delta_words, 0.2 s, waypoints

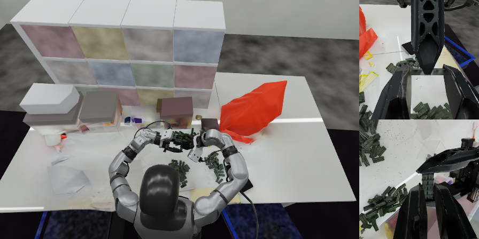R 26 838 403, -69 71 9, -69 -70 19, 11. L 19 845 404, 94 26 -21, -20 -7 -98, 33. Camera 1073, 1 83 56, 100 -1 0

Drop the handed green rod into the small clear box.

R left 1 up 1 away 1 cw 1 tipleft 1 open 13 L down 2 near 1 tipaway 0 close 33
